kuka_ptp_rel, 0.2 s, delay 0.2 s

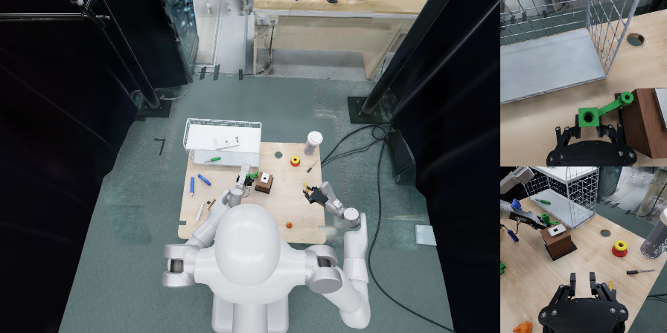R joints -29 35 17 -103 18 10 51, 368 -273 186, 63 62 -47, 70 -71 0, 23. L joints -8 9 38 -83 -30 35 26, 476 39 53, 69 -17 -71, -23 -97 0, 24. Camera -17 -4 1415, 38 2 -92, 3 -100 -1

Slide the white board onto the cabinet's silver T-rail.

L: PTP_REL {A1 -0.08, A2 0.03, A3 0.00, A4 0.12, A5 -0.04, A6 -0.05, A7 -0.15}
L: GRIP(38.9)
